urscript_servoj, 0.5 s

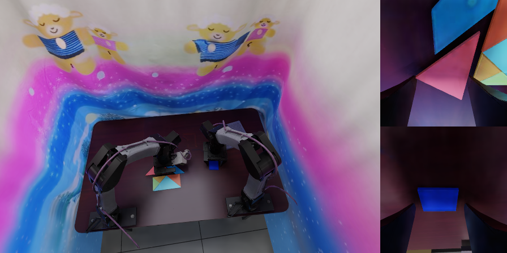R joints 26 99 55 -47 0 34, 213 -182 20, -1 -1 -100, -13 -99 1, 65. L joints -47 110 69 -50 0 41, 223 101 20, -2 1 -100, -100 -2 2, 67. Camera -162 -41 1000, 53 -3 -85, -10 -100 -2
servoj([0.4613, 1.7196, 0.9615, -0.8169, 0.0031, 0.5919]) # right
rq_move(65) # right
servoj([-0.8280, 1.9148, 1.2125, -0.8798, 0.0080, 0.7219]) # left
rq_move(59) # left

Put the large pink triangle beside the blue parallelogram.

rq_move(63) # right
servoj([-0.8351, 1.9374, 1.2256, -0.8724, 0.0027, 0.7128]) # left
rq_move(71) # left
